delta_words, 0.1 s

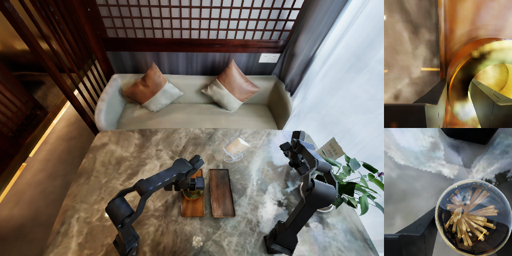R 597 830 428, 45 88 12, 28 -1 -96, 40. L -20 826 273, 2 100 1, 100 -2 0, 20. Camera 877, 1 78 63, 100 -2 0

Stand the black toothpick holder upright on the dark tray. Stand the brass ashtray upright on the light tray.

R left 40 up 5 away 7 ccw 9 tipleft 1 close 40 L close 20
